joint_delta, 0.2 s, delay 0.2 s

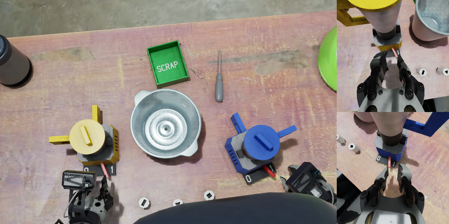R joints -134 -63 105 -114 -79 -35 9, 228 -270 82, 60 48 -64, 63 -77 1, 25. L joints 95 -36 -31 -120 43 50 2, 259 194 93, 76 -11 -64, -14 -99 -1, 24. Camera 194 27 1082, 22 -2 -98, -9 -100 0

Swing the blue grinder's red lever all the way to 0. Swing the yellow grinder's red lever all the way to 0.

R494501492503485502487499 L535460479534527488517499
